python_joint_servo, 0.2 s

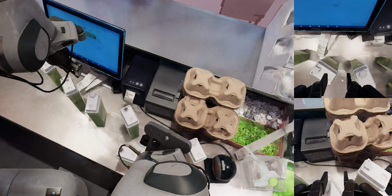R joints 113 -27 -46 -153 -75 118 121, 299 38 251, 68 -4 -73, -8 -100 -2, 34. L joints 24 -32 -3 -153 -6 127 28, 373 437 291, 14 -1 -99, -6 -100 0, 40. Camera 105 27 906, 41 18 -89, 41 -91 0
right.servo_j([1.978, -0.478, -0.802, -2.667, -1.314, 2.052, 2.118])
right.gripper.move(0.034)
left.servo_j([0.410, -0.564, -0.045, -2.667, -0.101, 2.225, 0.483])
left.gripper.move(0.040)

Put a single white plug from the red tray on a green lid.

right.servo_j([1.815, -0.732, -0.738, -2.787, -1.280, 1.886, 2.053])
